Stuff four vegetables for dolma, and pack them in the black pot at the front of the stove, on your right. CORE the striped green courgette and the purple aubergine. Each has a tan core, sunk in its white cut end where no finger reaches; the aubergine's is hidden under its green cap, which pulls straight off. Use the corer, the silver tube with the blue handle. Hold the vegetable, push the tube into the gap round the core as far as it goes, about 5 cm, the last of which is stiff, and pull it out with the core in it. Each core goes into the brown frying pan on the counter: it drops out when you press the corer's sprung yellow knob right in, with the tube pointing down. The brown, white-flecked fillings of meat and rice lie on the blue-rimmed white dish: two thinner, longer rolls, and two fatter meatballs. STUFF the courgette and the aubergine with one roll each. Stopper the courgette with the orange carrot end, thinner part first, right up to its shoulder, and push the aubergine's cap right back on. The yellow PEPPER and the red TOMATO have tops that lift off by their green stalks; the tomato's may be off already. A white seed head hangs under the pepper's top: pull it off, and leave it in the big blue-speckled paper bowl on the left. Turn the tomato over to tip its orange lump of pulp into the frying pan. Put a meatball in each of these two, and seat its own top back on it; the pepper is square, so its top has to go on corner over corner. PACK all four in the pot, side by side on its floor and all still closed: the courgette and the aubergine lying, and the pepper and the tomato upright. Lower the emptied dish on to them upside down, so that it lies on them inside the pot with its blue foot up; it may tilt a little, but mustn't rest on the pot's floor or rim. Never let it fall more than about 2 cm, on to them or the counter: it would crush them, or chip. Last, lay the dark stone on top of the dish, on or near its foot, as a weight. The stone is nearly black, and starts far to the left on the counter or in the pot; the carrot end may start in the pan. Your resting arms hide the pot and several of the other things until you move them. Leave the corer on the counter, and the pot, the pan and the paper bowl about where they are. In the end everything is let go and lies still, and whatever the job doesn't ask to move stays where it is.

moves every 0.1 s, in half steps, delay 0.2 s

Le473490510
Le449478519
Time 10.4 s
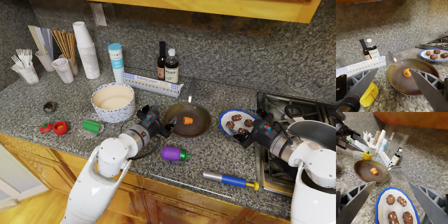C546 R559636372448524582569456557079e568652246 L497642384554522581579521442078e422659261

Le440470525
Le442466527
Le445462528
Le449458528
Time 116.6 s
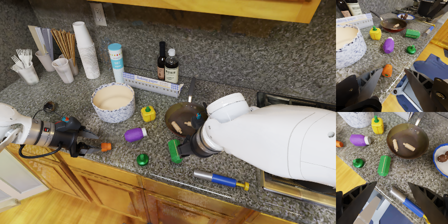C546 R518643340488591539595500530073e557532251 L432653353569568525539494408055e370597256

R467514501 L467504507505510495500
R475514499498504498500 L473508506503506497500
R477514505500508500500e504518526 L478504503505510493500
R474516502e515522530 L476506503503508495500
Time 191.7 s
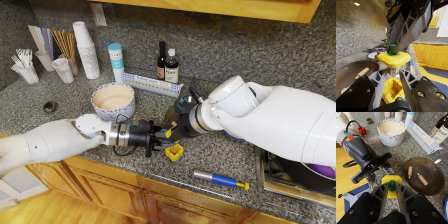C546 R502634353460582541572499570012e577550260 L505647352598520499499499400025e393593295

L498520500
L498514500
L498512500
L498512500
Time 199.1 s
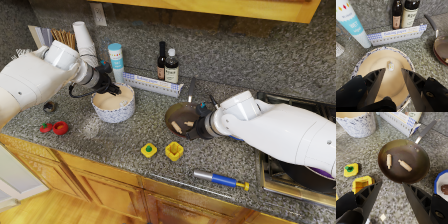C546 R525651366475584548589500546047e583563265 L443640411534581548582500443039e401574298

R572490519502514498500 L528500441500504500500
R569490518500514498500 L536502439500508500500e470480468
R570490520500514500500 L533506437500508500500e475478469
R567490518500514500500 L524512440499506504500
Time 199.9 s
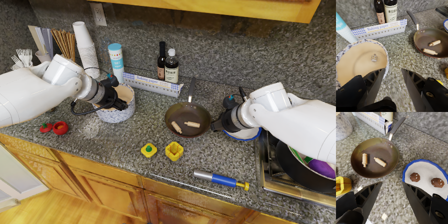C546 R550648372484584551595501530047e587564261 L453642388536581546578500438039e389570286

R552494513500510498500 L533508437498506500500e487488476
R550496512500510498500 L524510442500506502500
R541502510500508500500 L522510442
R537506510498508500500 L526510441500504502500
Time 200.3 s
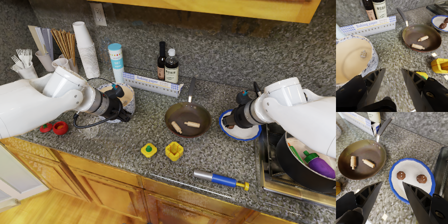C546 R561646375488584552597500523047e588565261 L460644376538582544576500435039e385571281

R526518509 L528512441498506502500
R512526510 L526512441498506500500e492492483
R503528505 L523510446e494488483
R501522504e490496510 L518510451500504502500
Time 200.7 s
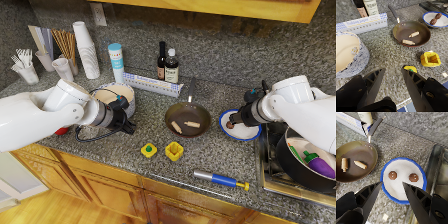C546 R566648377489585552598500519047e588566262 L466645364539582542574499432039e382572278

R498512502e489492506 L519508455
L516508462
R498496502 L509506477
L508508482500502500500
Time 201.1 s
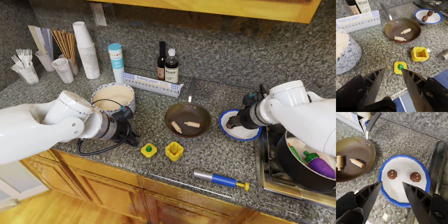C546 R567651377490585552598500519047e586566263 L470646355540582541572500431039e381571275

L509510484e504486499
L509512484498502502500e506482499
L502514491
L502516498
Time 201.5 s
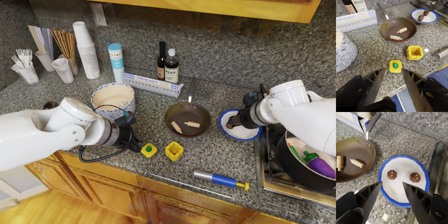C546 R567651377490585552598500519047e586566263 L472647351541582541572500430039e381571275

Re492488502 L502518498
Re490488502 L502516498
L500516500
L500518502
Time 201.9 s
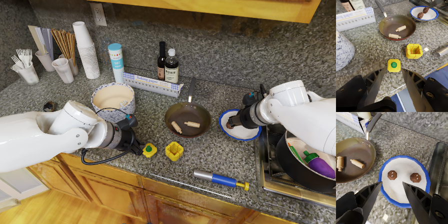C546 R567651377489585552598501519047e586565263 L473649351540582541571500430039e381570275

L498514502
L496508501
L495504503
L495504503
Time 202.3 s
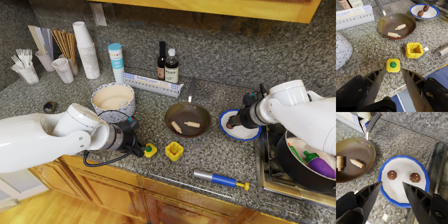C546 R567651377490585552598500519047e585564263 L473652350540582540571500430039e382570277

L495504503
L497502503
L497502503
L496502501
L496502501
L496502501
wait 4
R497510507 L503514503
R495522515 L506526507
R494542522500502500500 L513542512500500500500
R494554528 L518550515
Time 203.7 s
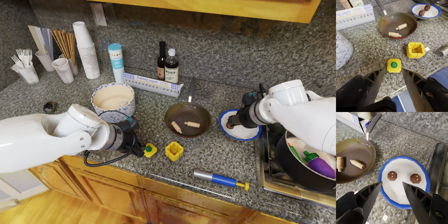C546 R566651378490585552598500519047e585565264 L473653351540582541571500430039e383569278

R495550524 L519546512
R494542520 L517536513
R497530515 L515524511
R498524511 L512518508
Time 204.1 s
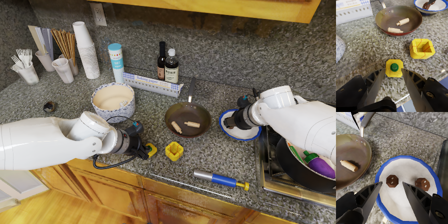C546 R565660383490585552598500519047e582570270 L476662354540582541571501430039e387569283

R499512506500500498460 L509508504500502498461
R498504502500500498460 L506502501500502498461
R500502502500500500468 L502500500502500498476
R502502502500500500468 L502500500502500500488
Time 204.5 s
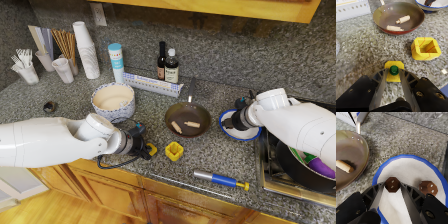C546 R565663385490585552598500519033e580572272 L478665356540582540571500429012e390569286

R502502502500500500468 L503502497500500500489
L503502497498500500489
R500482500 L503484497
R500464498 L502468498
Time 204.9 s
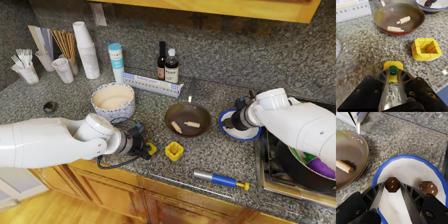C546 R565663385490585552598500519033e580572272 L478665356540582541571500430012e389569286

R482454494502496500490 L501442496
R468458486502492500490 L497430488
R470468484500492500490 L500436492
R463478479502490500490e515490482 L495438487
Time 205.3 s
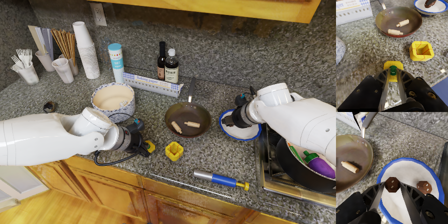C546 R563658384489585552598500521032e580569271 L476658355539583540571500430012e388568283

R448488470502486500490e518492480 L487434478
R462496476500488502490 L495452487
R464492477500488500490 L501470494
R453492471500486500490 L497478488
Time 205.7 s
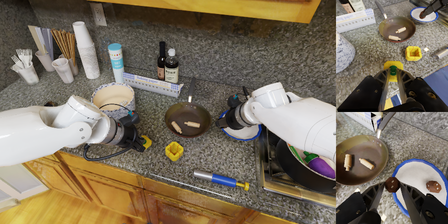C546 R554655378485585551596500529032e582566267 L474646352540582540571500430012e383567277

R437492465500482500490 L499482494
R439490464502482500490 L502492498
R437490465502482500490 L504498499
R439490464502482500490 L504498499e505482495
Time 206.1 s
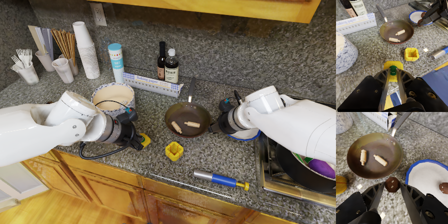C546 R544654372480585548592500539032e583564265 L473642351540582541571500430012e382567275

R439490464502482500490 L503498497e507480494
R439492464500482500490
R439492466500482500490e505502497
R439492466502482500490e505504497 L503500497
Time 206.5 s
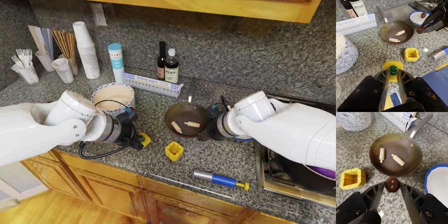C546 R531653364474585545586500550032e584562264 L473642351540582541571500430012e383565274

R441496466502484502490 L503500497
R447498464500486500490
R453494471500486500490 Le505484497
R456492477502486500490 Le507482494
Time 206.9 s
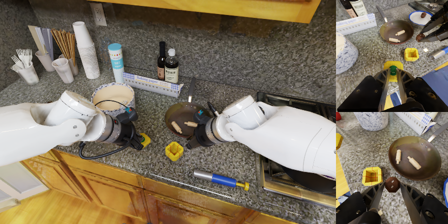C546 R519652357468585542580500560032e584562263 L473642351540582541571500430012e383565274

R473496488502492500490
R477496489500494500490
R477496489500494500490
R475496487502492500490
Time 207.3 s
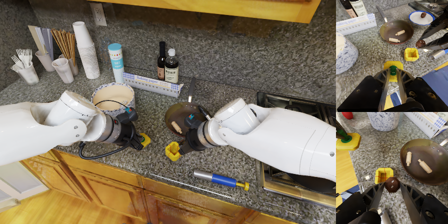C546 R512652352465585540575500566032e583561263 L473642351540582541571500430012e384563273

R481500490
R486504493500496500490
R489506494 Le505488497
R489508496500496500490 Le505486497
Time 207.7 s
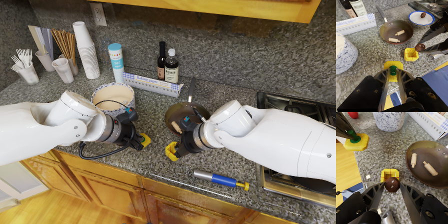C546 R508652350464585538573500569032e582560264 L474642351540582541571500430012e384562273

R493512497
R496514499
R500512500
R502510500e507512503
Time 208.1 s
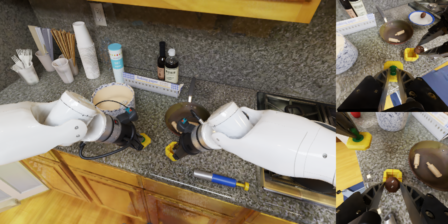C546 R506653349463585538571500570032e582561265 L474642351540582541571500430012e384561273

R502506500e506512501
hold
hold
hold
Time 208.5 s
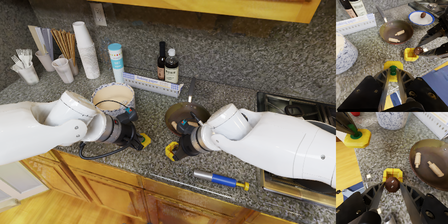C546 R506655349463585538571500570032e582562265 L474642351540582541571500430012e384561273

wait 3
R492502510502502500490
R484504520
R480512519502502500490
R485518516
R493522506
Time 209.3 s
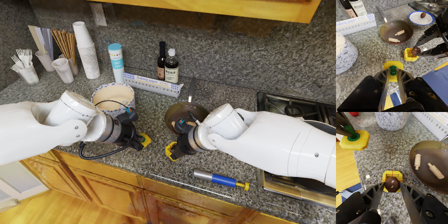C546 R504656352464584540572498569032e581563267 L474642351540582541571500430012e384561273

R498520502
R503514503500502500514
R502508502500502500510
R502502502500500500508
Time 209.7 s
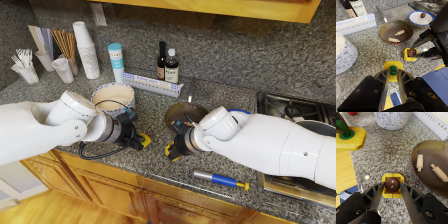C546 R503659353464584540572498569033e579565269 L474642351540582541571500430012e384561273

hold
hold
hold
R505488497 L516504497
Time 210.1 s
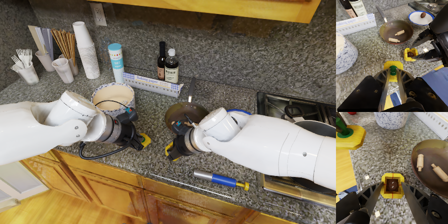C546 R503659353464584540572498569042e579565269 L474642351540582541571500430012e385561273

R509472494 L529508494
R515458486505500505500 L541514489500502500490
R520450479510498510500 L548516485
R527476474516498517528e570528438 L548516485
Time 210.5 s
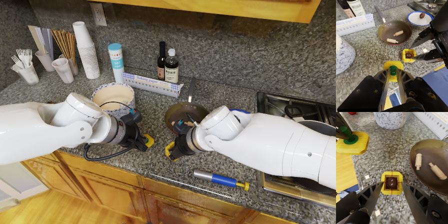C546 R504657352464584540572498569042e582564267 L478643350540582541571500430012e387559275

R533506472521498522528e579552432 L544514486500504502490
R534528466518498525515 L539514490
R532530467513498522500 L535512490
R522520477506500511500 L521506493
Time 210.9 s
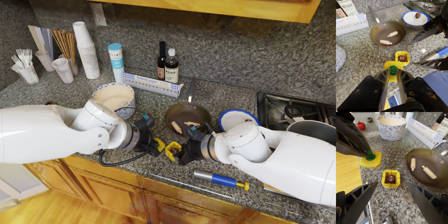C546 R509652348452572550571497571069e593569256 L487646347541582540570500429012e394555280

R517516482506500509500 L517504494
R511510485511498512500 L518506496
R517518482506500511500 L518506496
R511514483504500507500 L514504497
